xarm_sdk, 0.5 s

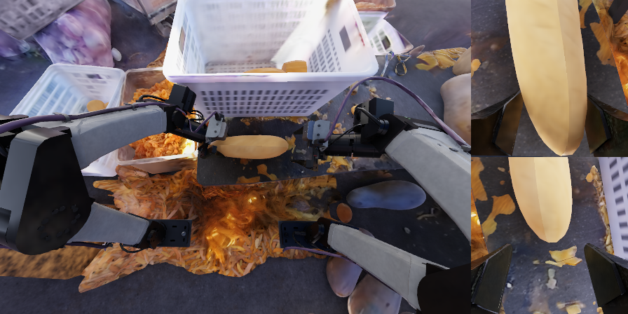R 263 -188 116, 25 79 -56, 96 -12 25, 87. L 282 38 71, -12 -86 -49, -98 17 -6, 71. Camera 74 1 564, 32 0 -95, 1 -100 0
right.set_servo_cartesian([263.0, -187.8, 115.7, 156.3, -52.3, 101.8])
right.set_gripper_position(846)
left.set_servo_cartesian([282.2, 38.0, 70.8, -172.9, -60.3, -106.1])
left.set_gripper_position(689)

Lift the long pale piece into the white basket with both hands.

right.set_servo_cartesian([276.6, -204.1, 113.4, 154.0, -47.3, 102.9])
right.set_gripper_position(850)
left.set_servo_cartesian([275.4, 39.3, 68.2, -176.7, -60.2, -102.6])
left.set_gripper_position(623)
